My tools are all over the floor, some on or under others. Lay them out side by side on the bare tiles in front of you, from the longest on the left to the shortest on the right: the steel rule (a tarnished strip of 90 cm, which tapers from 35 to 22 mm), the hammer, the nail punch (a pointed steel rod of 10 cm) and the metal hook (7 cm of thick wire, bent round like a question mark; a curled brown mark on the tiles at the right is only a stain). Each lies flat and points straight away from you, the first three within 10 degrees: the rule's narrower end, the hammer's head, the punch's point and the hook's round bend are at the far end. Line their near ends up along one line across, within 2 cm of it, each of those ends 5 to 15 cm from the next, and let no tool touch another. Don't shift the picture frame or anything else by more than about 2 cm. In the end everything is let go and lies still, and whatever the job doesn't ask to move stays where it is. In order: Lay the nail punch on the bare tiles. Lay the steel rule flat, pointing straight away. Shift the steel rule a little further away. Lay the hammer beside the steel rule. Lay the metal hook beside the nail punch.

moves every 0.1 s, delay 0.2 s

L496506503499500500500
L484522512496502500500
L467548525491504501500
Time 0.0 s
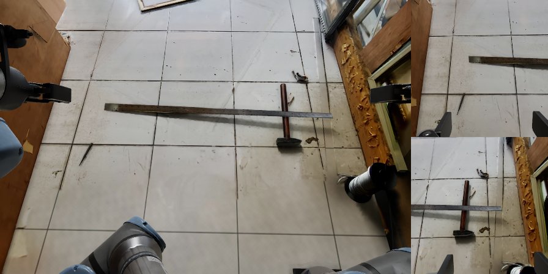C562 R598615331502587549600498498088 L416616333499588548600502499088

L451581537486507502500
L441615546481509502500
L452599537484508502500
L453621536481510502500
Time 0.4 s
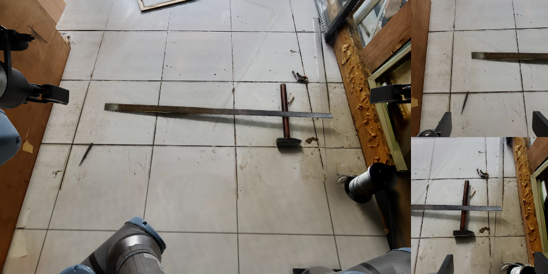C562 R598615331502587549600498498088 L409626338500591542600502496088

L459640530479512503500
L469615522483510502500
L474632516481511503500
L482638507480512503500
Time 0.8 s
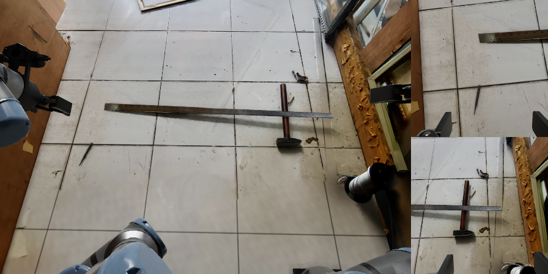C562 R598615331502587549600498498088 L397654347501596527599503487088

L488610502484510502500
L493611496484510502500
L498599491486510501500
L500582490488508501500
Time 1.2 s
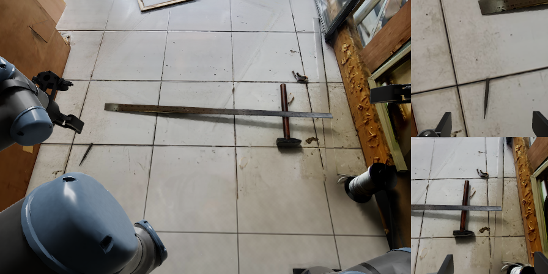C562 R598615331502587549600498498088 L392685350500599512597502478088

L501558492491506501500
L501536494495504501500
L501519497497502500500
L501509498
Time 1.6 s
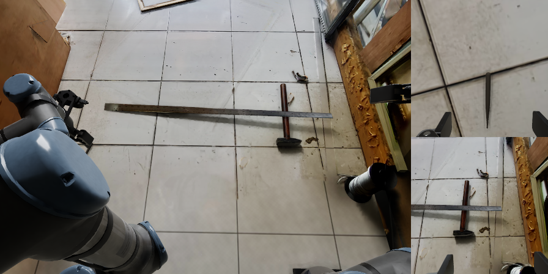C562 R598615331502587549600498498088 L391705349500600502596501471088

L501504499
L500502499
hold
hold
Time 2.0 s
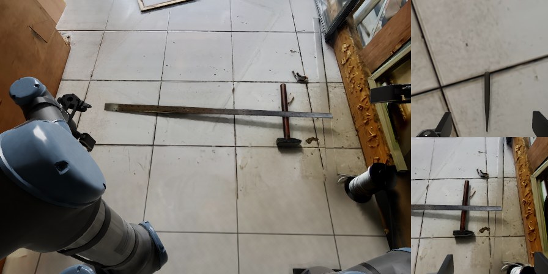C562 R598615331502587549600498498088 L392708348500600500595500470088

hold
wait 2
L501504503500500500465
L502508505500500500465
L502513506500500500465
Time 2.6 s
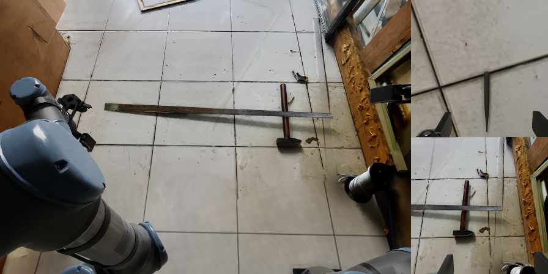C562 R598615331502587549600498498088 L392708348500600500595500470088

L502516506
L501518505500500501481
L501519503
L501520502
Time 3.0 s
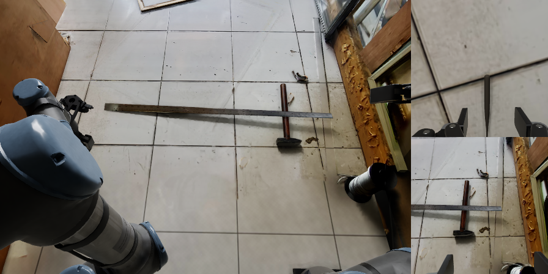C562 R598615331502587549600498498088 L392711349500600500595500470054

L501520501
L501518501
L501515501
L501512501
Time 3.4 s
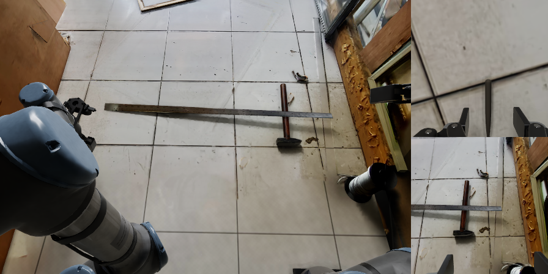C562 R598615331502587549600498498088 L392715349499600500595501470052

L500510500
L500508500
L500506500
L500504500500500500460
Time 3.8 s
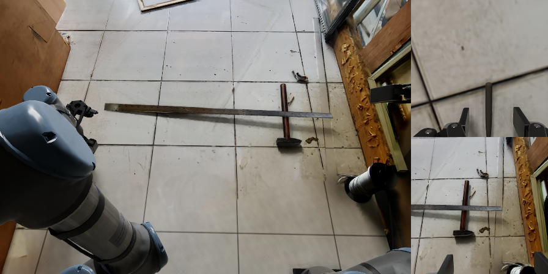C562 R598615331502587549600498498088 L392719349499600500595501470052

L500503500500500500460
L500501501500500500460
hold
L500500501500500500465
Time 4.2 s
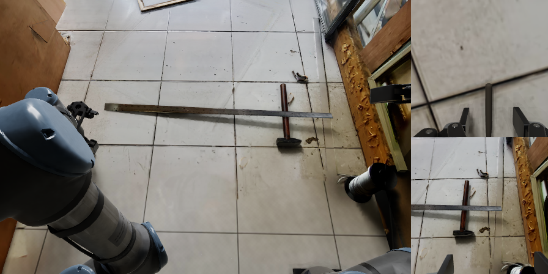C562 R598615331502587549600498498088 L392720349499600500595501470044

L500500501501500500481
L500500501501500500488
L500499501501500500488
L500500500500500500493
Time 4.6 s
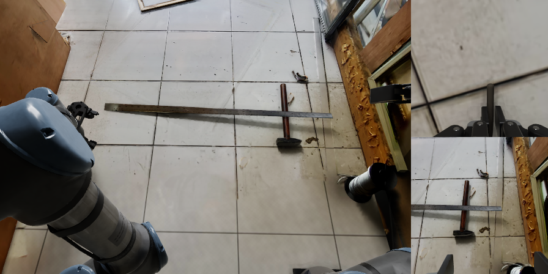C562 R598615331502587549600498498088 L392720349499600500595501470010

L500500499500500500493
L500500499500500500493
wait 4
L500496500
L500493500
L500489500
L500485501
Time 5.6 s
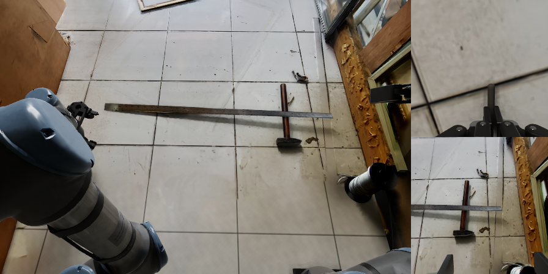C562 R598615331502587549600498498088 L392720349499600500595501470007

L499483501
L499481501
L499481501500508500493
L499480501500516500493
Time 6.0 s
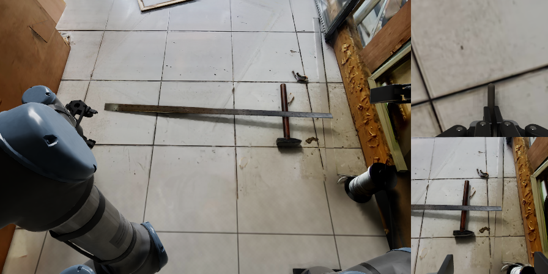C562 R598615331502587549600498498088 L392717349500600500595501470007

L500485501500530500493
L500489501500541500493
L500493501500543500493
L500496502500541500493
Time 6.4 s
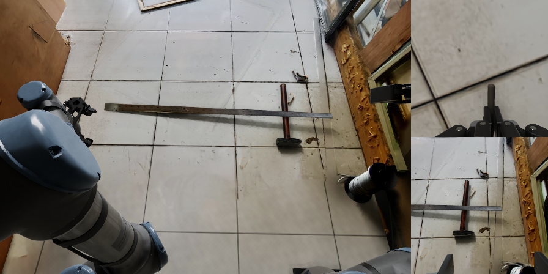C562 R598615331502587549600498498088 L392713349500600500591500458007

L499498502500530500493
L499498502500519500493
L500499501500510500493
L500499501500505500493
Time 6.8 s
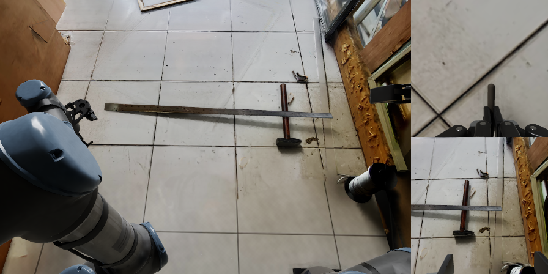C562 R598615331502587549600498498088 L392712349500600500572500431007

hold
hold
hold
L503500502500502500493
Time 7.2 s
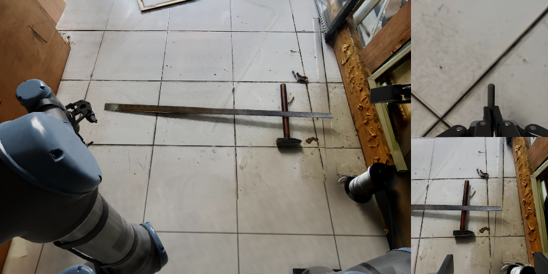C562 R598615331502587549600498498088 L392712349500600500568500427007

L512500505500507500493
L526500508500514500493
L543500512500524500493
L561501514500534500493
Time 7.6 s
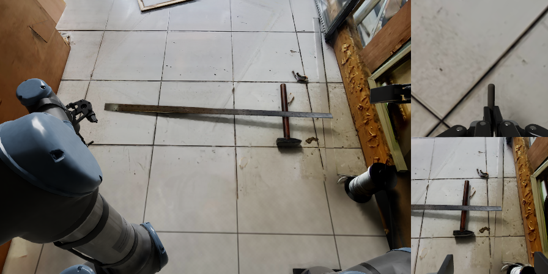C562 R598615331502587549600498498088 L393711350500600500566500425007

L579501515500544500493
L595501514500553500493
L609501510500560500493
L621500504500567500493
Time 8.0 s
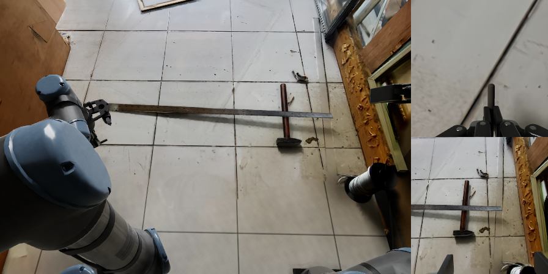C562 R598615331502587549600498498088 L406711353500600500544500410007

L629500496500571500493
L601500494500556500493
L604501486500557500493
L607501478500560500493
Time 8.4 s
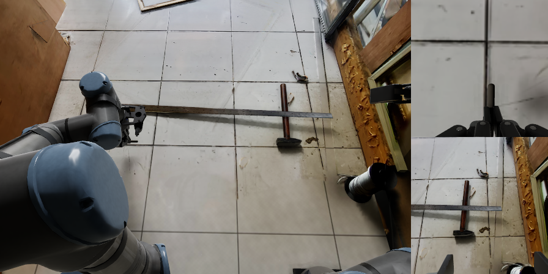C562 R598615331502587549600498498088 L434711355500600500492500400007

L616501469500566500493
L621501460500570500493
L619501452500571500493
L612500447500568500493
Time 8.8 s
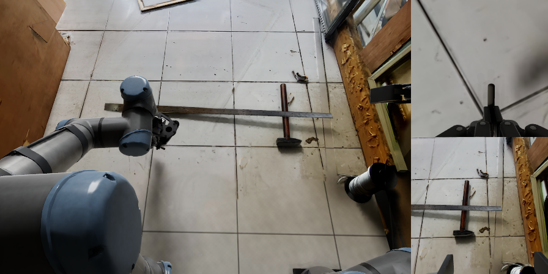C562 R598615331502587549600498498088 L460711351500600500444500417007

L601500444500564500493
L588500445500557500493
L574501449500549500493
L558501456500540500493
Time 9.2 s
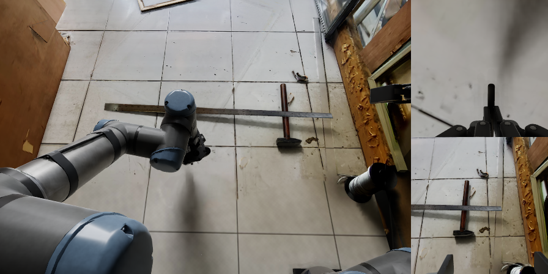C562 R598615331502587549600498498088 L487711340500600500408500461007

L541501467500529500493
L526501478500518500493
L514501487500510500493
L507501493500505500493
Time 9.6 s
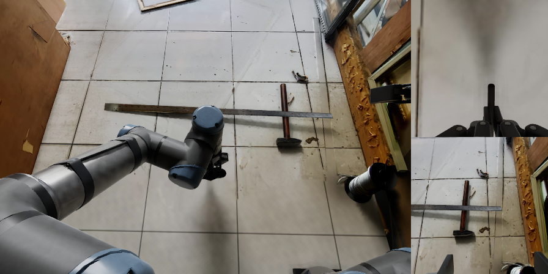C562 R598615331502587549600498498088 L503711329500600500400500496007

L503501496
L501500498
L501500498
hold
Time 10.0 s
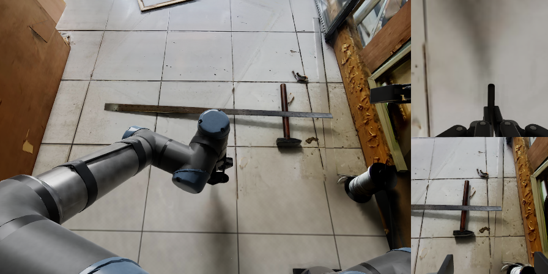C562 R598615331502587549600498498088 L505711327500600500400500502007

hold
L500506500
L500511500
L500516501
L499520500
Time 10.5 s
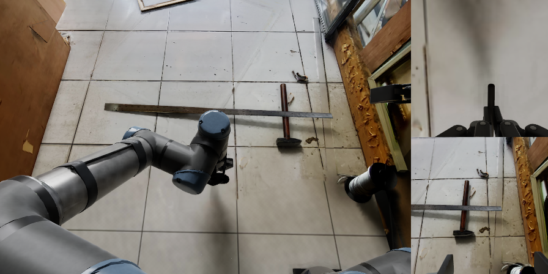C562 R598615331502587549600498498088 L505712326500600500400500502007

L499519500
L499518500
L499515500
L500512500
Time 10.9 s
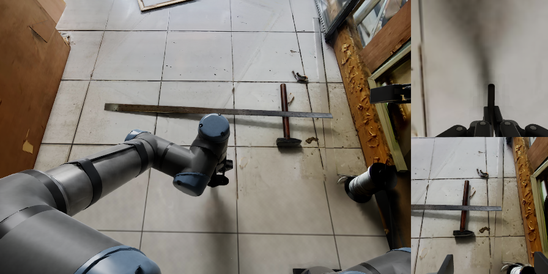C562 R598615331502587549600498498088 L505715326500600500400500502007

L500510500
L500507500
L500506500499500500540
L499504500499500500540
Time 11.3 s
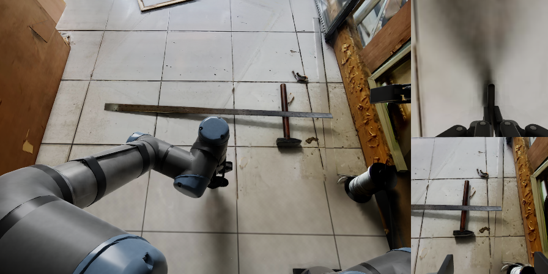C562 R598615331502587549600498498088 L505718326500600500400500502007

L499503500499500500540
L499502501500500500540
L499498501500500500538
L499494501500500500522
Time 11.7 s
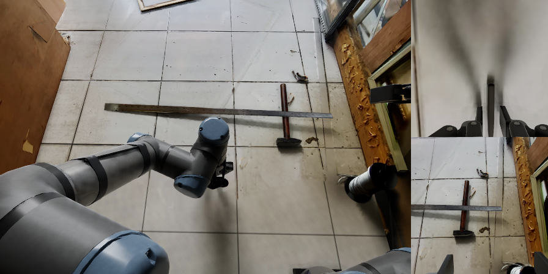C562 R598615331502587549600498498088 L505719326501600500400501502030

L500489501500500500513
L500484501500500500513
L500481501
L500479501
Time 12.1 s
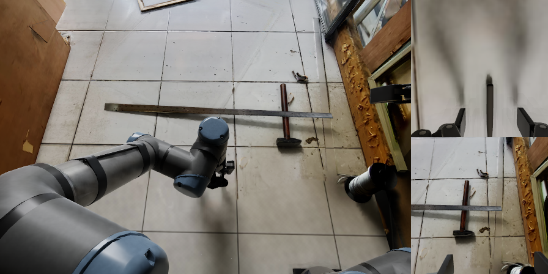C562 R598615331502587549600498498088 L505719326500600500400500502060

L500478501
L500478501
L500483501
L500488501
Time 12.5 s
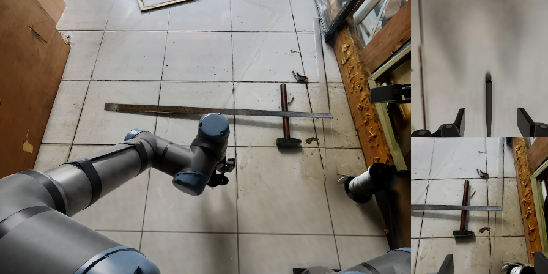C562 R598615331502587549600498498088 L505714326500600500400500502061

L500492501
L500495501
L501497501
hold
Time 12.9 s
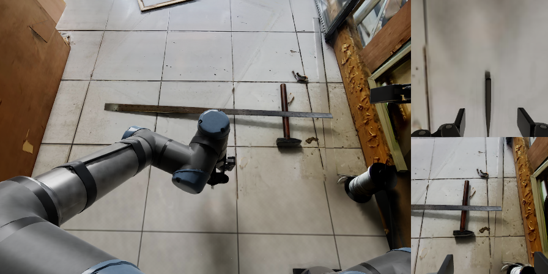C562 R598615331502587549600498498088 L505711326500600500400500502061

hold
hold
hold
hold
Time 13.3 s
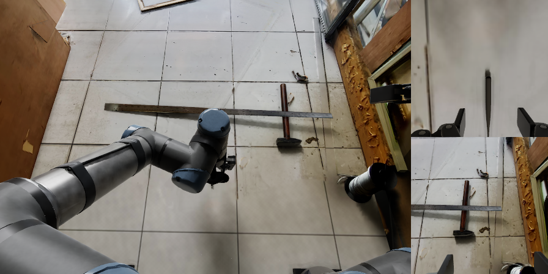C562 R598615331502587549600498498088 L505710326501600500400501502061

L500501501500499500500
L500501506500496500500
L501500514500490500500
L501498525500484500500
L502497535500477500500
L501496545500471500500
L501496553500466500500
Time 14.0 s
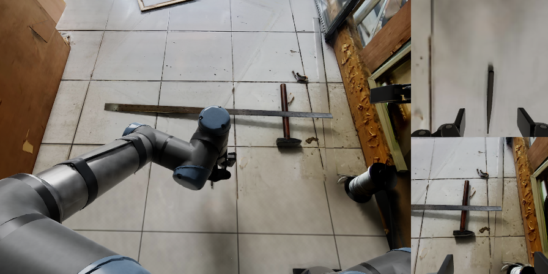C562 R598615331502587549600498498088 L506710329501600500400501495061

L500496561500461500500
L498496567499457500500
L496497571499453500500
L494498574499451500500
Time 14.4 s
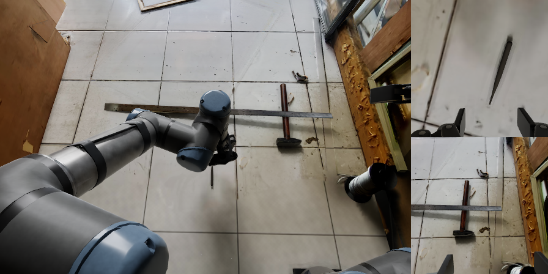C562 R598615331502587549600498498088 L506709341501600500405501469061

L492499575500450500500
L491500575500450500500
L489501574500451500500
L487502571500452500500
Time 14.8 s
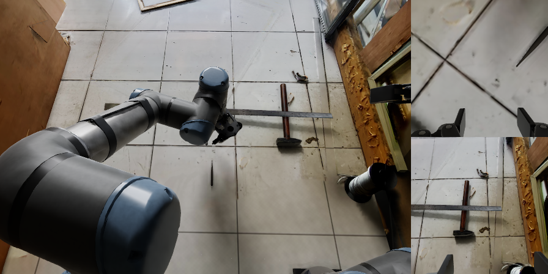C562 R598615331502587549600498498088 L506708359501600500425501434061

L486503567500455500500
L485504561499458500500
L485504554499462500500
L486504546499467500500
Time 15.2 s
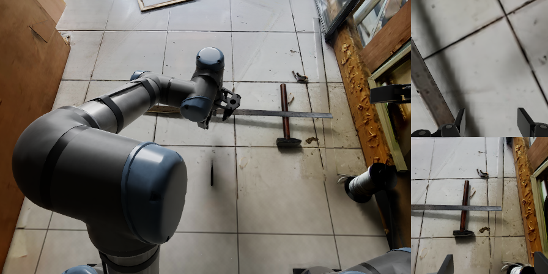C562 R598615331502587549600498498088 L503709376501600501457501410061

L488503537500474500500
L491502527500481500500
L494502517500488500500
L496501510500493500500
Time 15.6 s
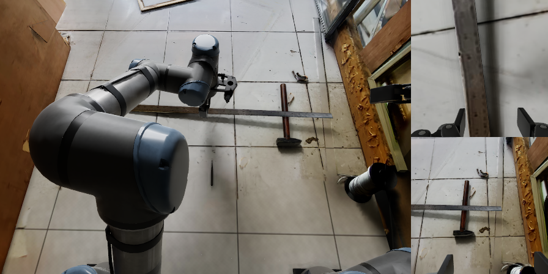C562 R598615331502587549600498498088 L500710388501600501484501401061

L497501505500496500500
L498500502
L498500501
hold
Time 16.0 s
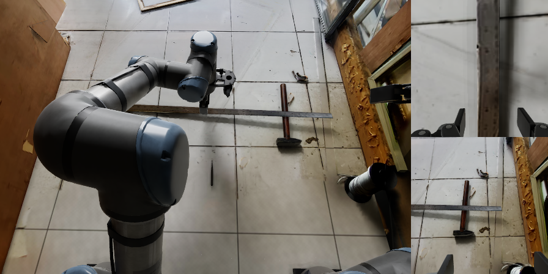C562 R598615331502587549600498498088 L499710391501600501492501400061

hold
hold
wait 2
L504504498
L507508498
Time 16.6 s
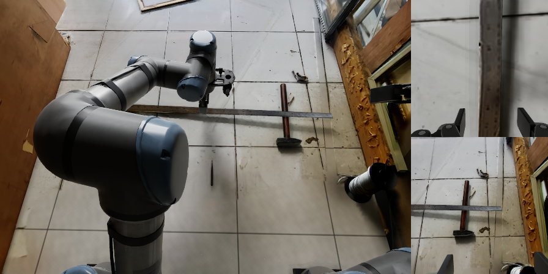C562 R598615331502587549600498498088 L499710391501600501493501400061

L507513498
L507518498
L504519499
L503518499
L502516500
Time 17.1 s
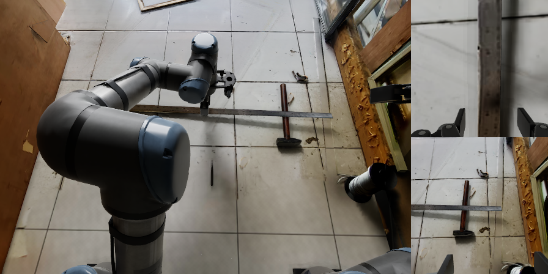C562 R598615331502587549600498498088 L500712391501600501492501400061

L501513500
L501510500
L501508499
L501506499500500500460
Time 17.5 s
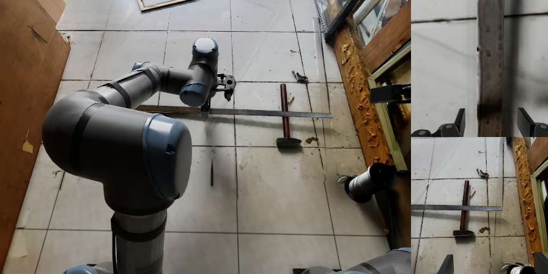C562 R598615331502587549600498498088 L500716391501600501492501400061

L501504499500500500460
L501503500500500500460
L501502500
L501501500500500500460
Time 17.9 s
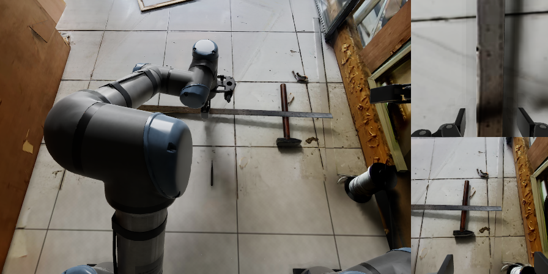C562 R598615331502587549600498498088 L500717391501600501492501400052

L501501500500500500471
L501501500500500500471
L501501500499500500471
hold
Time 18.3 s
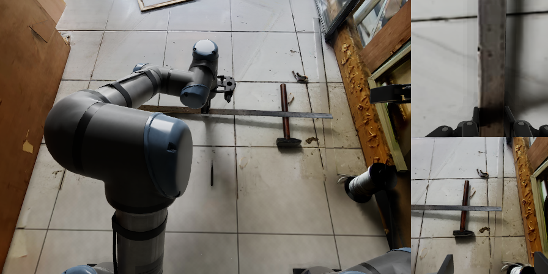C562 R598615331502587549600498498088 L500718391501600501492501400029

hold
hold
hold
L500497499
L500493499
